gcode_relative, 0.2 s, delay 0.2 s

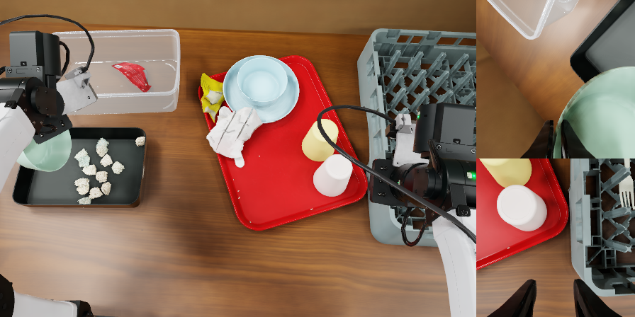R 265 -269 207, 36 -3 -93, -7 -100 1, 28. L 374 364 202, 36 52 -77, -65 -45 -61, 7. Camera 27 -31 817, 40 2 -91, 5 -100 0

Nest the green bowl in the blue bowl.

T1 G91 G1 X0.0 Y0.0 Z0.0 A0.0 B0.0 C0.0 S28.3
T2 G91 G1 X23.2 Y-41.4 Z-1.5 A-7.3 B-1.9 C1.7 S1.3
